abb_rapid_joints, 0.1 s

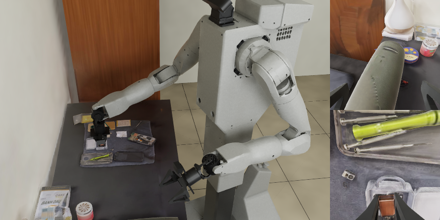R joints -13 -35 21 73 48 -19 77, 537 -400 37, -1 0 -100, 97 -24 -1, 19. L joints -32 4 3 -126 4 26 1, 439 246 245, 92 -1 -38, -2 -100 -1, 89. Torso joints -167. Base. Camera 847 1132 1306, -34 -75 -56, -91 41 0
T_ROB_R: MoveAbsJ [-13.2,-35.0,20.7,72.6,47.6,-19.4,76.9], vmax, fine, tool0;
T_ROB_R: g_MoveTo 19.1;
T_ROB_L: MoveAbsJ [-31.9,4.0,2.8,-125.6,3.5,26.1,1.1], vmax, fine, tool0;
T_ROB_L: g_MoveTo 89.1;
Set_torso [-167.3];
Set_base [0.0,0.0,0.0];

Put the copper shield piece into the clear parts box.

T_ROB_R: MoveAbsJ [-13.2,-35.2,20.6,72.6,47.6,-19.4,76.9], vmax, fine, tool0;
T_ROB_R: g_MoveTo 14.0;
